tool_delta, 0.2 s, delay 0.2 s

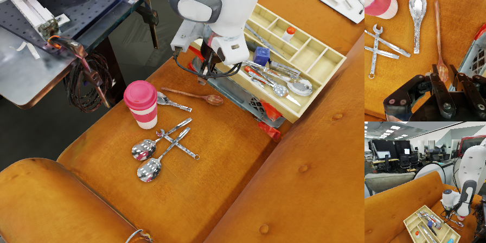R 63 590 457, -15 99 4, 37 2 93, 24. Camera 730, -1 89 46, 100 1 0

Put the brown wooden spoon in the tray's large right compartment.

R495504562500498487501
